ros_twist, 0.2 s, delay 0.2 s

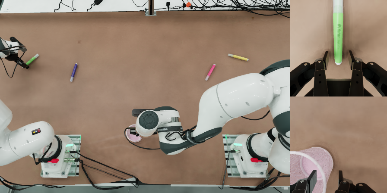R 70 59 80, 0 10 -99, -1 -99 -10, 40. L 541 861 13, 0 -1 -100, -64 -77 1, 45. Camera -48 31 1044, 33 1 -95, 0 -100 -1

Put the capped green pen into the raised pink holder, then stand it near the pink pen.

right_twist: {linear: {x: -0.001, y: -0.002, z: -0.001}, angular: {x: 0.00, y: 0.00, z: 0.00}}
right_gripper: {position: 0.040}
left_twist: {linear: {x: 0.000, y: 0.000, z: 0.000}, angular: {x: 0.00, y: 0.00, z: 0.00}}
left_gripper: {position: 0.045}
